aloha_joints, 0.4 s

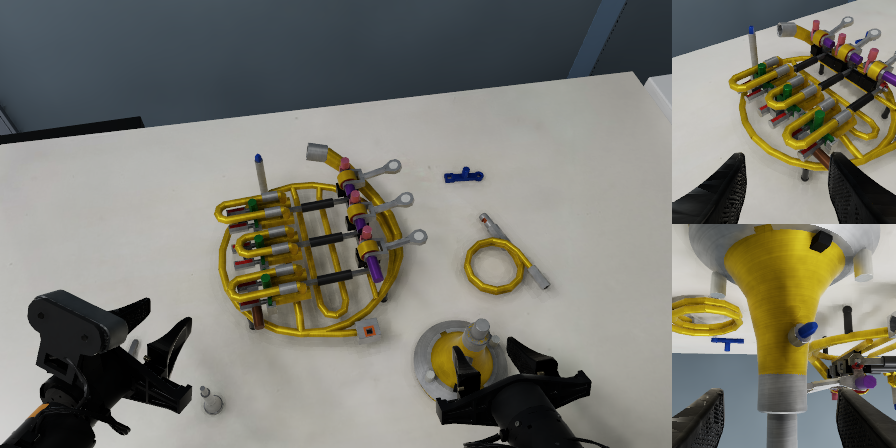R joints 89 79 -10 -76 61 -30, 189 -175 114, 86 1 -51, -1 100 0, 60. L joints -5 47 -20 -80 20 89, 260 179 194, 74 -52 -43, -58 -82 1, 46. Camera -5 37 736, 54 -9 -83, -17 -99 0
[-0.096, 0.821, -0.342, -1.398, 0.345, 1.559, 0.46, 1.559, 1.378, -0.180, -1.333, 1.068, -0.527, 0.60]

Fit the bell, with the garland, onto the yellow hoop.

[-0.096, 0.821, -0.342, -1.396, 0.345, 1.559, 0.46, 1.539, 1.395, -0.166, -1.393, 1.051, -0.494, 0.61]
